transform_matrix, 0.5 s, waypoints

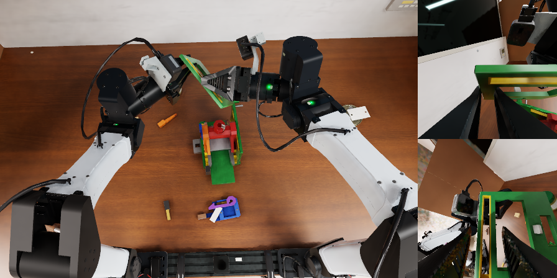R 381 25 313, 23 96 -16, 50 -25 -83, 50. L 449 70 292, 62 -79 3, -76 -60 -26, 20. Camera 67 31 785, 36 0 -93, -2 -100 -1
right matrix: 0.837 0.498 0.225 0.381 -0.108 -0.253 0.961 0.025 0.536 -0.829 -0.158 0.313; gripper: 0.050
left matrix: -0.220 -0.755 0.617 0.449 -0.138 -0.602 -0.786 0.070 0.966 -0.258 0.028 0.292; gripper: 0.020

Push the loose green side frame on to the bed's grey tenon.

right matrix: 0.858 0.467 0.216 0.373 -0.098 -0.264 0.960 0.007 0.505 -0.844 -0.181 0.321; gripper: 0.052
left matrix: -0.222 -0.756 0.616 0.449 -0.138 -0.601 -0.788 0.070 0.965 -0.259 0.029 0.292; gripper: 0.000
